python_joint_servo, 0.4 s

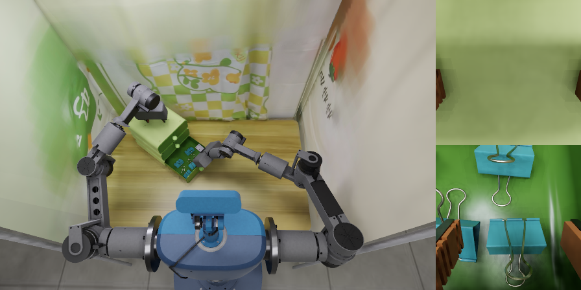R joints -5 106 -43 75 50 11, 459 88 60, 36 45 -82, 77 -64 -1, 51. L joints -25 82 -43 -94 96 -35, 547 280 235, 21 0 -98, 1 -100 0, 68. Camera -116 -37 1232, 47 3 -88, 2 -100 -2
right.servo_j([-0.088, 1.851, -0.748, 1.301, 0.867, 0.200])
right.gripper.move(0.051)
left.servo_j([-0.443, 1.429, -0.744, -1.646, 1.677, -0.610])
left.gripper.move(0.068)

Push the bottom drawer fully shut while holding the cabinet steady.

right.servo_j([-0.046, 1.616, -1.311, 0.947, 0.937, 0.736])
